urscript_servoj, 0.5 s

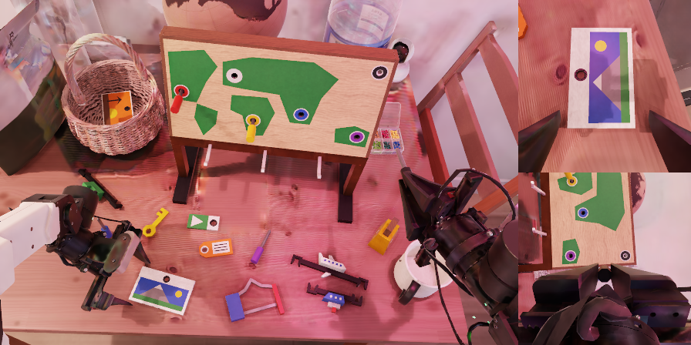R joints 11 45 52 -19 -10 98, 295 -214 344, 91 36 -22, 27 -9 96, 14. L joints -2 103 57 -52 30 106, 255 210 26, -16 -50 -85, -96 27 2, 82. Camera 0 4 849, 52 -3 -85, -1 -100 3
servoj([0.1881, 0.7931, 0.9107, -0.3313, -0.1761, 1.7071]) # right
rq_move(216) # right
servoj([-0.0272, 1.7907, 0.9870, -0.9112, 0.5315, 1.8586]) # left
rq_move(15) # left

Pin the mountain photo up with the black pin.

rq_move(255) # right
servoj([-0.0539, 1.8119, 0.9526, -0.8353, 0.5354, 1.8266]) # left
rq_move(12) # left
